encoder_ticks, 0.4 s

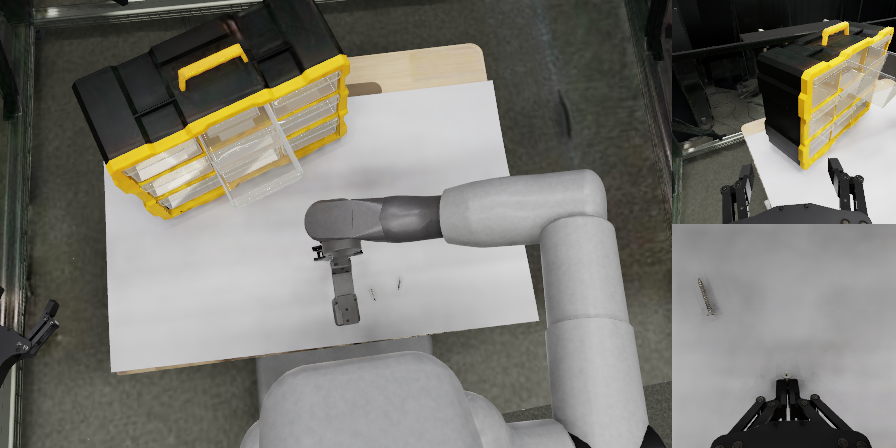R joints 75 11 -115 -84 -22 -11 59, 325 4 8, 1 1 -100, -7 100 1, 2. L joints 63 22 -70 -122 -52 14 -57, 257 437 321, 90 -35 -26, -36 -93 1, 72. Camera 131 27 1132, 22 -2 -97, -11 -99 0
2896,2171,742,1090,1797,1924,2722,2,2766,2296,1255,665,1455,2213,1399,72

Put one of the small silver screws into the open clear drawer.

2925,2187,758,1049,1821,1930,2753,0,2766,2296,1255,665,1455,2213,1399,72
